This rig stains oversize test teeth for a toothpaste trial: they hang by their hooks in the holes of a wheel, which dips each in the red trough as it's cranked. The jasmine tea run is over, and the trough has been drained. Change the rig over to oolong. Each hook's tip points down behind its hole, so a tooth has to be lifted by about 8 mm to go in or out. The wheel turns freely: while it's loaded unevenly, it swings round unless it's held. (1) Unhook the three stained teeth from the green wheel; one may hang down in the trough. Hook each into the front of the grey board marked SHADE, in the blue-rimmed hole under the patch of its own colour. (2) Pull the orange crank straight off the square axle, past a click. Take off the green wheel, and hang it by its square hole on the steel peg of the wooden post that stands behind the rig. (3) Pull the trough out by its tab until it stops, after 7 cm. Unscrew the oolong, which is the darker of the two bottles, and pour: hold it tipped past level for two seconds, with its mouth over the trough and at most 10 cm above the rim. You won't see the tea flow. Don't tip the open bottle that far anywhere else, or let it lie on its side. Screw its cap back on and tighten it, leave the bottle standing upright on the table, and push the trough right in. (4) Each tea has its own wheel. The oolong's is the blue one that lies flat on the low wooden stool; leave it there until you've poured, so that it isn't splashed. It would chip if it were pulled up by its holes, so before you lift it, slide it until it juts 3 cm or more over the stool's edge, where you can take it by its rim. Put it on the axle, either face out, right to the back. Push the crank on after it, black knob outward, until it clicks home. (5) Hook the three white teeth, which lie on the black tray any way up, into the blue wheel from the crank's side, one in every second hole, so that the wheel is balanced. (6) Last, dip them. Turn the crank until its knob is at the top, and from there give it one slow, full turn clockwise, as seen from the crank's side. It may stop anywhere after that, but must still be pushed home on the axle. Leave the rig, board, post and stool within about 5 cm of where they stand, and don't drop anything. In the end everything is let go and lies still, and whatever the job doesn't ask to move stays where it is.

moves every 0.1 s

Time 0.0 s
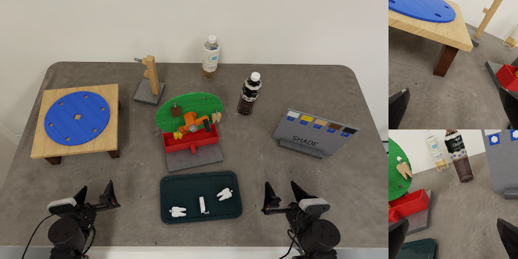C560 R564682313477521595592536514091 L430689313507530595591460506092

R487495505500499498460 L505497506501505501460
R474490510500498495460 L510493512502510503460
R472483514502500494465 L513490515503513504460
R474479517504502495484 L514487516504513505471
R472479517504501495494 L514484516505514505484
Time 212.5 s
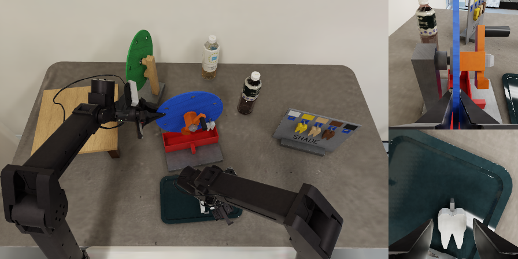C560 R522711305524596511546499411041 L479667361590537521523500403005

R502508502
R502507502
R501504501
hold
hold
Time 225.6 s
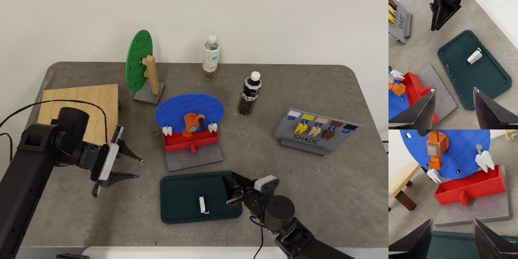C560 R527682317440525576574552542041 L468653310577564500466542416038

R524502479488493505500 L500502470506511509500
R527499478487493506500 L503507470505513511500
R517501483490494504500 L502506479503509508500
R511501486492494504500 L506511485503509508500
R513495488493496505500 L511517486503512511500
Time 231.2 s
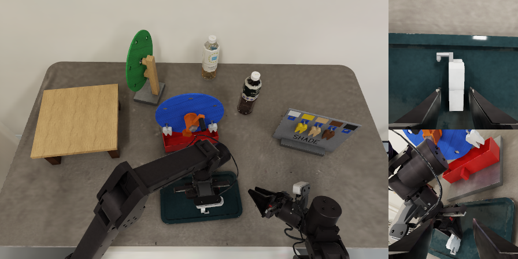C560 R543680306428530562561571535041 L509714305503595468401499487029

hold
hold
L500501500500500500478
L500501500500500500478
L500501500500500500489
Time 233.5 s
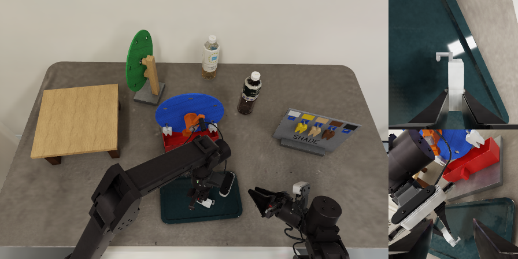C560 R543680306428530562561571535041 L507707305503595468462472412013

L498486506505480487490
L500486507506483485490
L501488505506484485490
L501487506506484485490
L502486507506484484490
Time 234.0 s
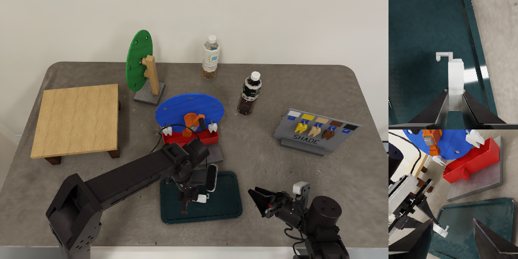C560 R543680306428530562561571535041 L503702305529594482487485402013

L502486507506484484490
R485500500 L502486507506485485490
R470500499 L503486506506487486490
R472498502 L503487506505490488490
R474498505500504500500 L503487507505490489490
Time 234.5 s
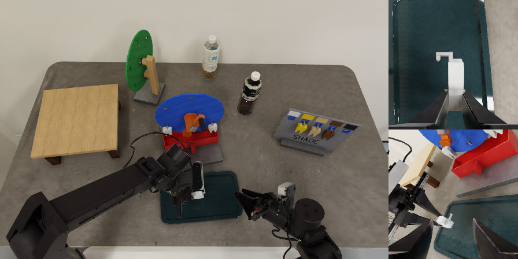C560 R532680305426531559560571538041 L501699306547588496506493400013

R470500505500504500500 L501486507505489488490
R474498505501503500500 L502487506505490489490
R474495506501504501500 L502486507506489488490
R468495505501503501500 L501486507506488488490
R472496504501503501500 L501486508506490489490
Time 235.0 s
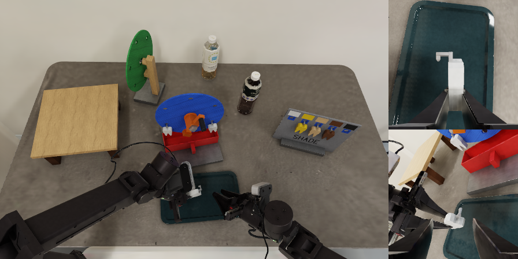C560 R516681304426533559561571537041 L499696306558581510521497402013

R476495505502504501500 L501486509506491490490
R478495505501503501500 L501487508506491491490
R480497504 L502487507505492492490
R484497504 L502488507505493493490
R487498503 L502488507505494493490
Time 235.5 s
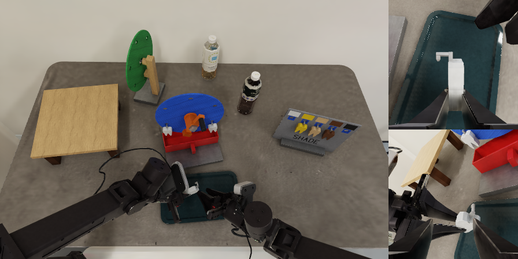C560 R506680305427532560561571537041 L498694307563575520533498405013

R493498503 L503490506504497495490
R498500503 L502487507505494493490
R501500503 L500486507506491491490
R501500502 L499485507506490490490
R501500502 L500484508507489489490
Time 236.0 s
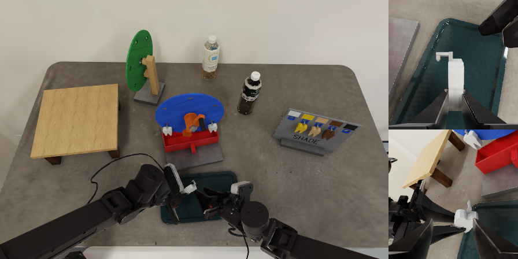C560 R505680305427531560560571537041 L496693308566570529541499409013

R501500502 L499483508507489489490
L499482509507489488490
L501485508506492491490
L503487507504496494490
L503489506503498497490
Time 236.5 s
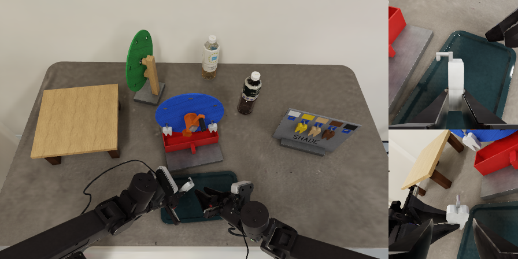C560 R505680306427531561561571536041 L495691309568561540552499414013

L503489505503499497490
L503490505503499497490
L503489505503499497490
L502491504503500498490
L502494503
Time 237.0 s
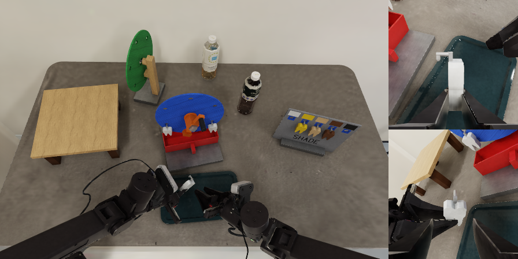C560 R505680306428531561561571536041 L496689310569559542552499415013

L501497501
hold
hold
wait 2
R494503505
R490506509500500501500
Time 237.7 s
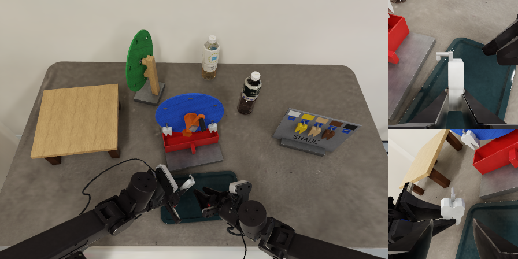C560 R504681307428533561562570535041 L496688310569559542552500415013

R490504510
R491500509501498503500
R493498505501498503500
R494498503
R494499504
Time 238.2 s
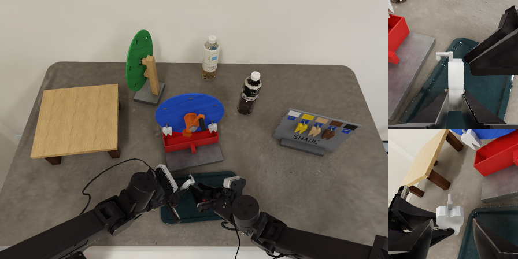C560 R501683310427531561560571536041 L496688310569559542552500415013

R493500504
R493500504
R494500504
R495499503
R498498502
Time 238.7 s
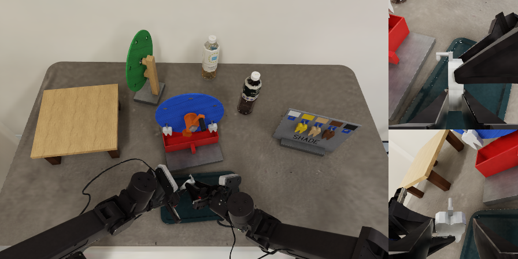C560 R498684312427531561560571536041 L496688310569559542552500415013

R499498500
hold
hold
hold
hold
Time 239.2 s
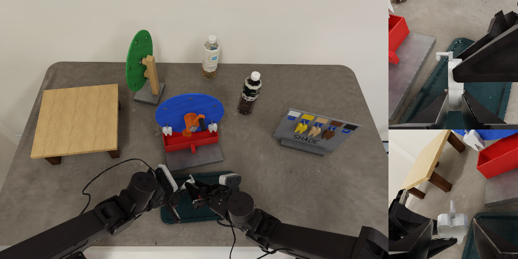C560 R498683312427530561560572536041 L496688310569559542552500415013

hold
hold
hold
hold
R500500501500500500478
R500500501500500500478
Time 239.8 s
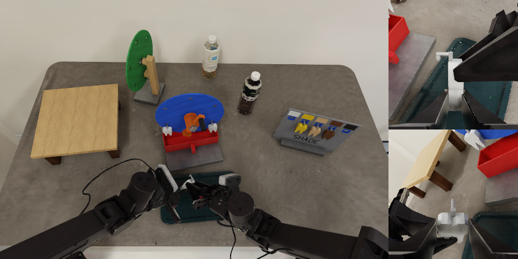C560 R498683312426530560559572537031 L496688310569559542552500415013

R500499500500500500489
R501500501500501500491
R501500501500501500491
R501500501500501500491
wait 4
L500500500500500500526
L500500500500500500526
L500501500500500500519
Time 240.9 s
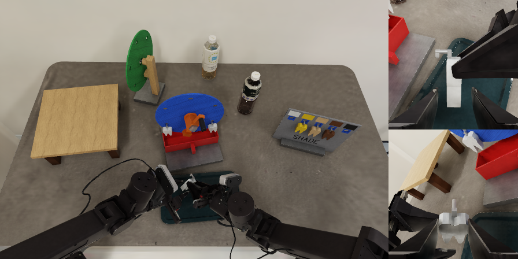C560 R498683312427530562560571536030 L496688310569558542552500415036

R498500498
R498500498
R498500498
R498499499
R499499499
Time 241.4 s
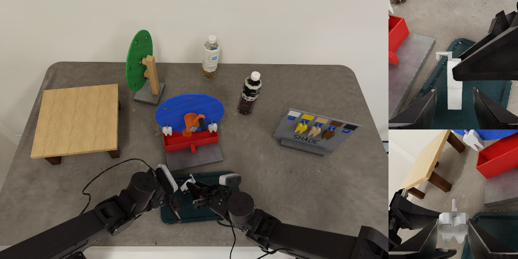C560 R498684312427530561560572536030 L496688310569558542552500415037

hold
L489492495
L478483490
L482488491
R500490511502501495490 L485495500498501501500
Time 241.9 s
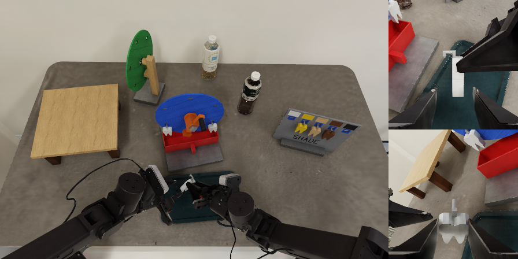C560 R498683313427531561560571536030 L490683308570557543552500415037

R500480522504503490490 L485494508
R501476528505504487490 L485487512500502499500
R503490517503503490490 L492491506500503498500
R504491517502503490490 L491492511500503498500
R503484523503504488490 L488489519499504498500
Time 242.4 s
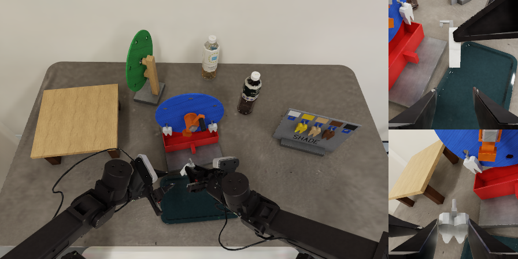C560 R497673322434537565570560537030 L484678315572556541551498414037

R503475530505505487490 L485486526500504498500
R504488518503504490490 L492491513500504498500
R505491517503504489490 L492492514500504498500
R503485523503505487490 L488488521500505498500
R503477528505505487490 L484486527500505497500
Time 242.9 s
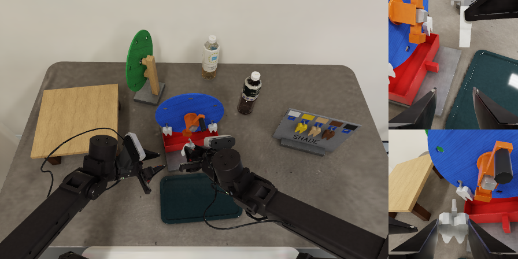C560 R497663334444542572581546536030 L478673326575553539548496412037

R505480527505506486490 L486486526500506497500
R506485525504506485490 L487487526500507497500
R505485524504506486490 L487487526501507496500
R506485524505506485490 L489489527502507496500
R506485524505507484490 L491489529502508495500
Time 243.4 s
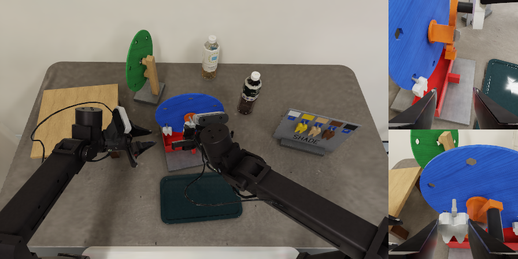C560 R498654345460547579591526532030 L472667342581548533540496408037

R506488519504506487490 L494491522502507496500
R506491519504506487490 L496493523503508496500
R506491521504506485490 L497492528504510495500
R506493518504506487490 L497495524503509495500
R506500515503505489490 L503498518502508496500
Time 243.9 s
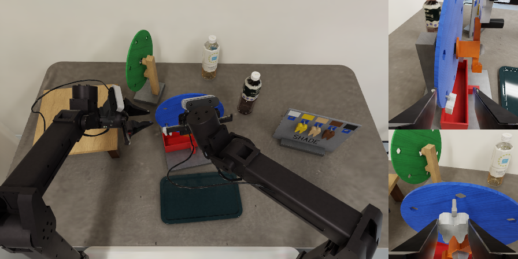C560 R499649354475548584596506526029 L470664356588540527529500404037

R505505514503505491490 L508498517502508496500
R504505509502503494490 L506500511501505497500
R503508506501502497490 L509503503499503498500
R502511505 L512503500
R501515505 L512503501
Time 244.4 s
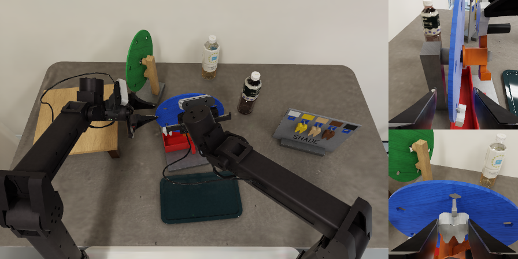C560 R500654357480548585597499523029 L473664361590537523523502403037

R501512504 L509504501
R501505503 L507506501
R501501503 L507507502
R501501502 L507508502
R502501502 L507508501
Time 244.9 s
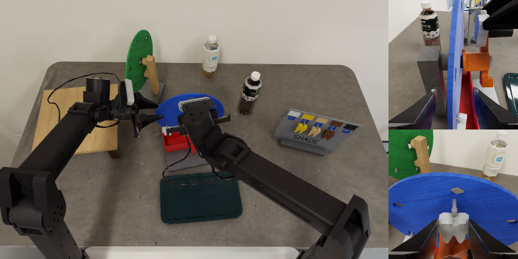C560 R499655357480548585597499523029 L477665361590536522523502403037

R502501502 L506508501
R502501502 L505506501
L502505501
L500505500
L500504500
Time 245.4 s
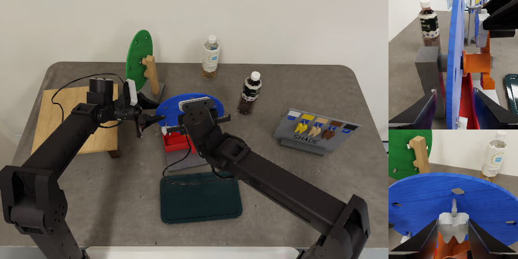C560 R500656358480548586597499523029 L478665362590536522523502403037

L500504500
L500504500
L500503499
L500502499
hold
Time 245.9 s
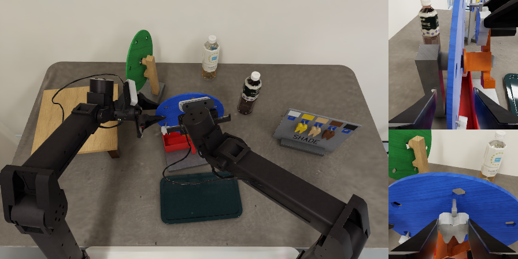C560 R500656358481548586597499523029 L478666362590537522523501403037

hold
hold
L500501500500500500463
L500501500500500500463
L500500500500500500478
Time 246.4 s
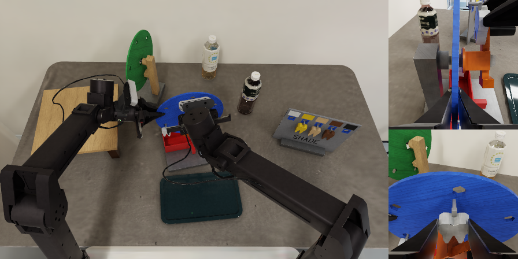C560 R500656358481548586597499522029 L478666361590537522523500403006

L500500501500500500495
L499500503
L499500502
L499500502
L500500502
L500500502
L500499502
L499499502
L499500503
L500500503
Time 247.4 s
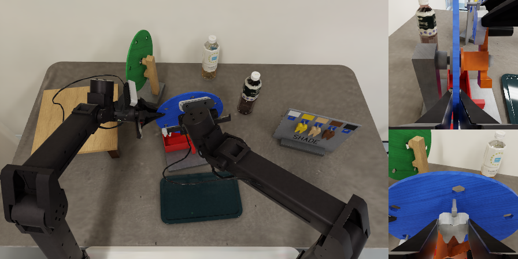C560 R500656358481548586597499522029 L479667361591537521522499403005

L499500503
L499499502
L499499502
L499500502
L499499502
L499499502
L499500502
L500500502
L500500502
L499500502
L499500502
L500500502
R501497503502500501490 L500500502
R503495505503499501490 L499500502
R503494505 L499500502
R500494502 L500500502
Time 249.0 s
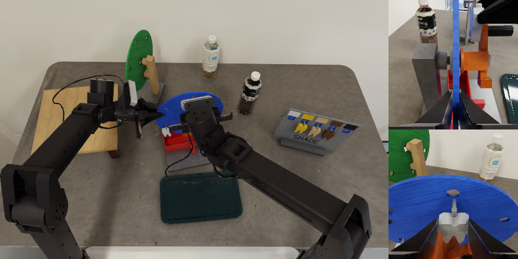C560 R501655359481546587597498523029 L479667361591537520522499403005

R497496504 L500500502
R496497509 L500500502
R496497512 L499500502
R497498511 L499500502
R497497507 L500500502
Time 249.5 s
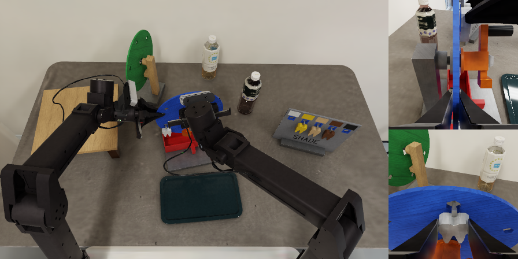C560 R500655363481546587597498523029 L479667361591537520522499403005

R498497503 L500500502
R498497501 L500500502
R499500501 L499500502
R499503501 L500500502
R499506501 L500500502
R497504499 L500500502
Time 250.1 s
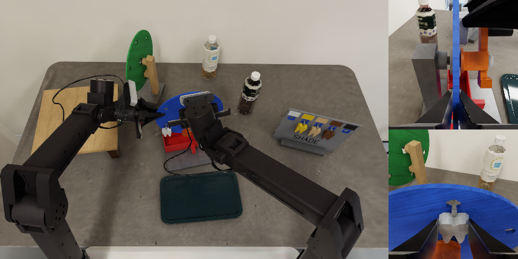C560 R500656364480546587597499523029 L479667361591537520522499403005

R497500497 L499500502
R497500497 L499500502
R498500498 L500500502
R498500498 L500500502
R498500498 L499500502
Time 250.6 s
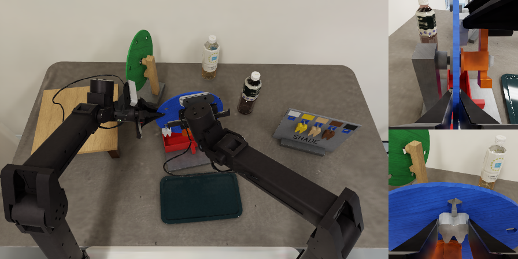C560 R500657363480545587597499523029 L479667361591537520522499403005

R498500498 L499500502
R498500498 L500500502
R498500499 L500500502
R498500499 L499500502
L499500502
L500500502
L500500502
L499500502
L500500502
R499500500500499500514 L500500502
R499500500500499500513 L499500502
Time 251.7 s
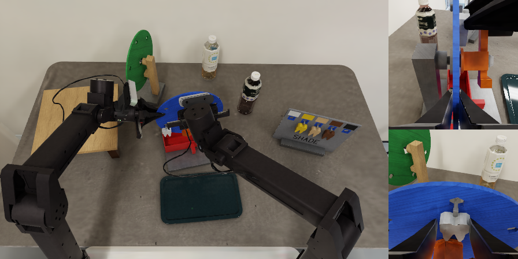C560 R499657363479545587597499524036 L479667361591537520522499403005

R500500500500500500509 L499500502
R503499502 L500500502
R503499502 L500500502
R503499502 L499500502
R508499488502501501500 L499500502
R511500474503501501500 L500500502
